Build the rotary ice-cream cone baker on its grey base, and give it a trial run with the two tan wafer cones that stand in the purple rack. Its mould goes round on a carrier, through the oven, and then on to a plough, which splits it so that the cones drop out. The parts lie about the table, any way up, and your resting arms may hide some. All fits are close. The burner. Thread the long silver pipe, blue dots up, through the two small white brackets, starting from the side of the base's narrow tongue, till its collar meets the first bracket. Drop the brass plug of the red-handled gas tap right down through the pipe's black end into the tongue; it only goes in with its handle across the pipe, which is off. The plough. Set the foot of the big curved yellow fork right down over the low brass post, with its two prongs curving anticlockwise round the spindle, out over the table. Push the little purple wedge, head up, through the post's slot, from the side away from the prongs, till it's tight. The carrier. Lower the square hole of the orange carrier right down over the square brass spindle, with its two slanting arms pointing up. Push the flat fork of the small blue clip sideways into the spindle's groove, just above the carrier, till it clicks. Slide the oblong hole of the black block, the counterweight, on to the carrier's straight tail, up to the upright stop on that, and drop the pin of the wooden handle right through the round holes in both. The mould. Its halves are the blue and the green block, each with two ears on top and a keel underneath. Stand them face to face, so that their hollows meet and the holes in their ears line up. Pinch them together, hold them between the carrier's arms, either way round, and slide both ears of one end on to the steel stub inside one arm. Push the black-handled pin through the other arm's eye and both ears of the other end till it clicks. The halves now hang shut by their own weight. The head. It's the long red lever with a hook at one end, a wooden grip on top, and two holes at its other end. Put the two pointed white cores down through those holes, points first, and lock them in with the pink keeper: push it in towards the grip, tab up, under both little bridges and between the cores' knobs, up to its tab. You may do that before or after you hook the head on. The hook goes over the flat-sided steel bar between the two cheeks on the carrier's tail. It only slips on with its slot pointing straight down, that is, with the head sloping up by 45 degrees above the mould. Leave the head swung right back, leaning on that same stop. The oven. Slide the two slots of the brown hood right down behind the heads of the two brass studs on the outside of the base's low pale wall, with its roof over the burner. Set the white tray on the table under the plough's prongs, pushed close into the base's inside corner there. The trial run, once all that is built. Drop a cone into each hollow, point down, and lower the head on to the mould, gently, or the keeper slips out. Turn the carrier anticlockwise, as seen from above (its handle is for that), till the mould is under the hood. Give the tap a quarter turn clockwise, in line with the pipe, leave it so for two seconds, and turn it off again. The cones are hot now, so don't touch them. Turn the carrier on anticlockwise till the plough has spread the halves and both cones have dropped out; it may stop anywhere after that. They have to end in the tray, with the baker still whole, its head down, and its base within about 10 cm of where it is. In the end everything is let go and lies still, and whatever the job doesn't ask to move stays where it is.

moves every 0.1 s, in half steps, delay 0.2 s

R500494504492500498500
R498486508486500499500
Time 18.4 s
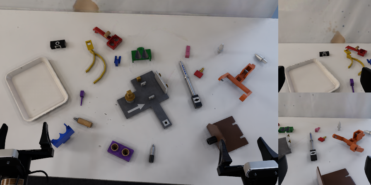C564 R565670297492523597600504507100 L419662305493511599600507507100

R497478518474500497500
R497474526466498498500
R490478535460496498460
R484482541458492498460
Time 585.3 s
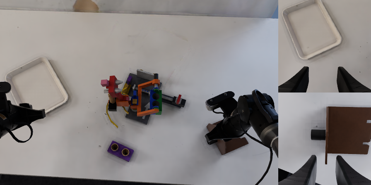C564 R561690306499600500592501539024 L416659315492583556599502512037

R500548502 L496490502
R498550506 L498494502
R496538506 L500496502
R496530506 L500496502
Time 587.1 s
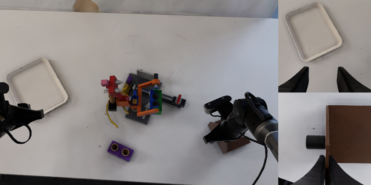C564 R561696306501600498593500538003 L415657315491581558599503511037

R498482504
R498484506
R498484506
R498486506
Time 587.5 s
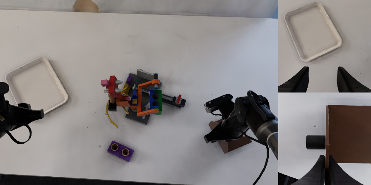C564 R561695306501600498593500538003 L415657315491581558599503511037

R498486506
R496484506
R496486506
R498486506
R498486506
R498486506
R498486506
R495482518510504499498
R494480530516508497498
R487476549524516495498 L513494513500498494500
R481472563530522494498 L525488525501496486500
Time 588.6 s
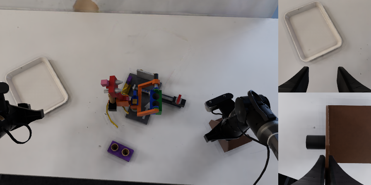C564 R561694307501600500593499536003 L415657315491581558599503511037

R474466577536526496498 L542480540501492474500
R470464582538526500498 L555480549498490466500
R477474559528518501498 L544488538497492472500
R473474556528516505498 L550492537494492470500
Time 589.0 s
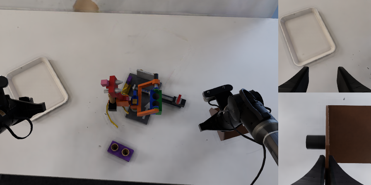C564 R558689317506599516597490523003 L421652321497579561599492514037

R467472556528516507498 L558490543492490466500
R469474552526516507498 L552492539492492470500
R463468556528516509498 L558494539490492468500
R457466556529516511498 L564496541486492467500
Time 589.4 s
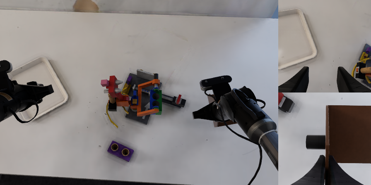C564 R554685325507595529599489512003 L428649328508580560595476519037

R459470550527512511498 L558494533488492471500
R455466550527512515498 L564496533486492471500
R449462551529512516498 L570498532484492469500
R452466547525512517498 L564502529485494473500
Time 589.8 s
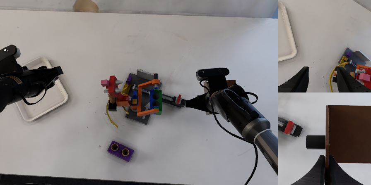C564 R548680331505591541600493502003 L437647335518579558589462524037

R448462545525510519498 L567502526482494471500
R442458545527510521498 L574502528480494469500
R446460539523508519498 L567502522483494473500
R440456537523508523498 L571504522480494471500
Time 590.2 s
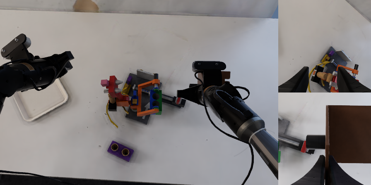C564 R541675337501585552600502494003 L448645341529578555581449530037

R436454535523506525498 L577504522478494471500
R442458531521504523498 L569506518479494475500
R437454529521504527498 L575508516477494473500
R431450528522504529498 L581508516477494473500
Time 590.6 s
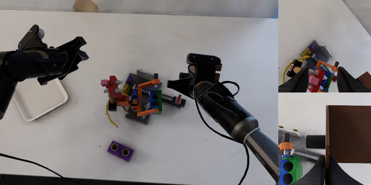C564 R532668342495578562598515489003 L459643346540577551570439537037

R435456523519502525498 L573508512479496475500
R437456519519500525498 L577510510477496475500
R441458515517500525498 L583510512475496475500
R447462513515498521498 L577510508475496477500
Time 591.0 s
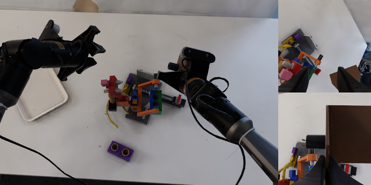C564 R523662345487571569595529488003 L470643349549574546559433546037

R455468512511498517498 L578512504473496477500
R460472510509496516498 L584514502471498478500
R466478508509496512498 L576514500473498479500
R470480508509496510498 L570518496475498483500
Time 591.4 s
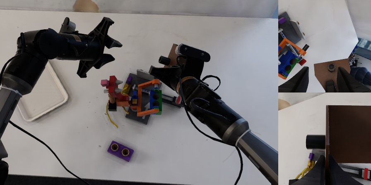C564 R517658346481566573591539488003 L483642352558572539547431555037

R474484507506496508498 L562520495477500487500
R478484507506496506498 L558520495479500489500
R480486505506496506498 L546520496483500491500
R482488505504496504498 L536524496488502495500
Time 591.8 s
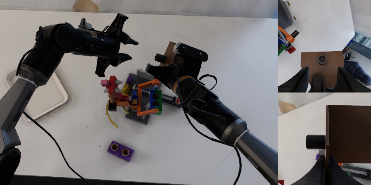C564 R515656346479564574590542489003 L493643353564570534540433563037

R484490505504496504498 L528526499492502498500
R486490505504496502498 L524526503
R486492505 L522524503
R488492505 L518520503
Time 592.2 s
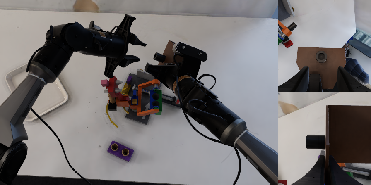C564 R514656347479563575590543489003 L497646353565569531538435566037

R488494505 L516520503
R488494505 L518520503
R488494505 L518520501
R488494505 L514516499
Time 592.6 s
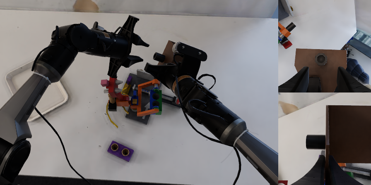C564 R514656347478563575589543489003 L499648354565569531538435566037

R488494505 L510514497
R490494505 L508512498
R492494502 L508512498
R496496502 L508512498
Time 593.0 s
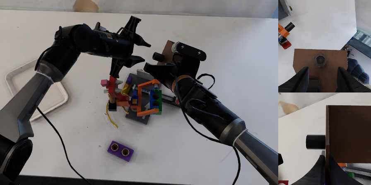C564 R513655347478563575589544490003 L500648354565569531538435566037

L508512498
L508510496
L508512496
L508512496
L508512496
L508512496
L506512496
L504510498
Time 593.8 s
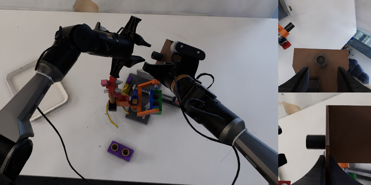C564 R513655347477562575589544491003 L500648354565569530538435566037

L502508498
L502506498
L502506498
L502506498
L502506498
L502506498
L502506500
L500504500
hold
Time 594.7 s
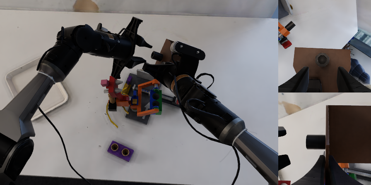C564 R513655347477562575589544491003 L501649354565570530539436566037

hold
hold
L512512503
L522522507502500500500
L521520509
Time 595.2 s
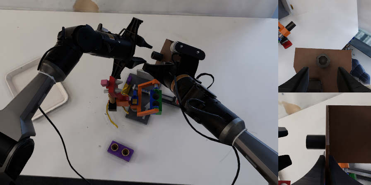C564 R513655347477562575589544491003 L501650354565570529539436566037

L519520511
L517520509
L517520509
L514516507
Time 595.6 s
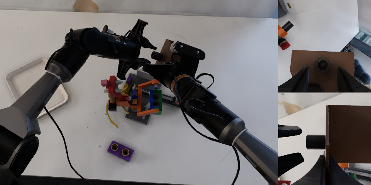C564 R513655347477562575589544491003 L505653355565570530539436566037

L512512507
L512508507
L510506507
L510506507
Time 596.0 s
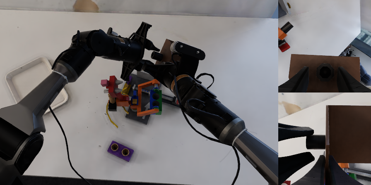C564 R513655347477562575589544491003 L507657356565570529539436566037

L508504508
L506502506502500500463
L504498504502500500463
L502498502502502500478
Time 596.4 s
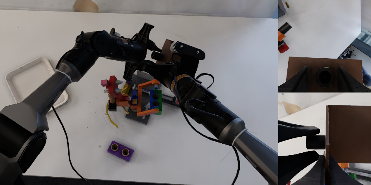C564 R513655347477562575589544491003 L508658357565570530539436566022

L502498500502502500478
L502498500502502500478
L500498502
L500498502
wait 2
R500500500500500500514
R500500500500500500509
hold
R502504498 L500494500
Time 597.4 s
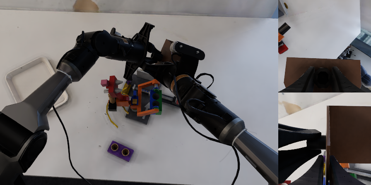C564 R512654347476561575589544492012 L508659357565570529540436565022

R502504498 L500494500
R504504498 L500494500
R511490479 L500494500
R516476461 L500494500
R520470453 L500494500
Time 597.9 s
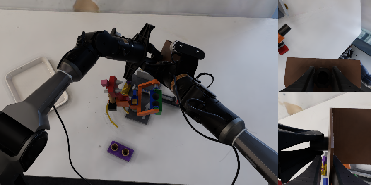C564 R512654347476561575589544492012 L508659357565570529540436565022

R517474451 L500496500
R512488465 L500496500
R509500478
R509510487
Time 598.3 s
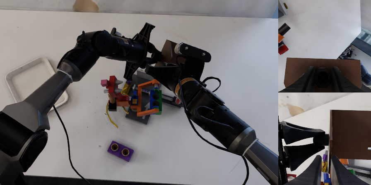C564 R514647341476560576589545493012 L508658357565570529540435565022

R509514489494502498500
R507514490494502498500
R509512489
R510512491
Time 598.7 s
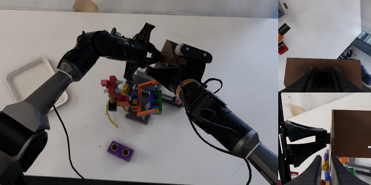C564 R514647341475560576589545494012 L508658357565570529540435565022

R510512491
R510512491
R510512491
R510512491
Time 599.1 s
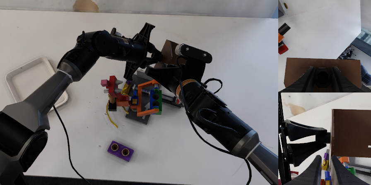C564 R514647341475560576589545494012 L508658357565570529540436565022

R510512491
R510512491
R508510494
R504506496
R502502498
hold
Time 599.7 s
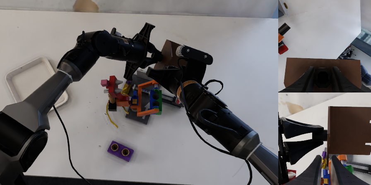C564 R515649340476562575589544492012 L508658357565570529540436565022

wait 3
R522500499500502496500
R544502500500504492500
R568502498499506488500 L500496500504502502490
R584504498497508484500 L500490500508506506490
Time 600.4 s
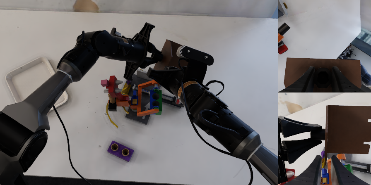C564 R517649339478562575590543492012 L508658357565570529540435565022

R578504498497508484500 L500490502510508505490
R578506492495508484500 L500488502515512509490
R581506488495506484500 L500488500517516513490
R581506486495506484500 L500490498517516515490
